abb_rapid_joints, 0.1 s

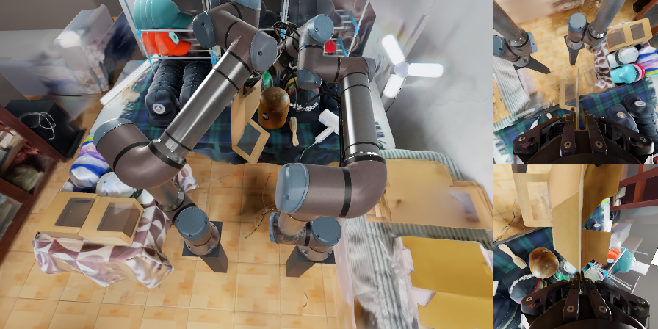R joints 86 -95 89 -119 -61 34, 584 -25 476, 53 44 -72, 26 72 64, 3. L joints 47 -93 65 -61 -85 -23, 411 76 486, 4 8 -100, 34 94 9, 20. Camera -280 6 1073, 53 5 -85, 5 -100 -3
T_ROB_R: MoveAbsJ [86.4,-95.1,89.1,-118.8,-61.3,33.5], vmax, fine, tool0;
T_ROB_R: g_MoveTo 2.9;
T_ROB_L: MoveAbsJ [46.7,-93.0,65.4,-60.5,-85.1,-23.0], vmax, fine, tool0;
T_ROB_L: g_MoveTo 19.7;

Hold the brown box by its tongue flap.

T_ROB_R: g_MoveTo 0.0;
T_ROB_L: MoveAbsJ [46.8,-93.3,66.4,-61.2,-85.2,-22.9], vmax, fine, tool0;
T_ROB_L: g_MoveTo 19.8;
